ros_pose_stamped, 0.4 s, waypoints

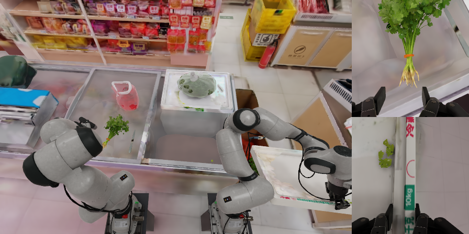R -15 -799 246, -47 -28 -84, -88 10 46, 37. L 385 550 169, 23 -13 -97, -50 -87 0, 61. Camera -151 -2 1255, 55 1 -83, 0 -100 -1
right_pose: {position: {x: -0.0148, y: -0.7994, z: 0.2458}, orientation: {x: 0.667, y: -0.688, z: -0.068, w: 0.277}}
right_gripper: {position: 0.0366}
left_pose: {position: {x: 0.3846, y: 0.5501, z: 0.1688}, orientation: {x: 0.957, y: -0.257, z: 0.128, w: 0.032}}
left_gripper: {position: 0.0615}

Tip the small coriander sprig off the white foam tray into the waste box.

right_pose: {position: {x: -0.0640, y: -0.7942, z: 0.2400}, orientation: {x: 0.665, y: -0.678, z: -0.093, w: 0.299}}
right_gripper: {position: 0.0000}
left_pose: {position: {x: 0.3844, y: 0.5499, z: 0.1687}, orientation: {x: 0.957, y: -0.257, z: 0.128, w: 0.033}}
left_gripper: {position: 0.0616}
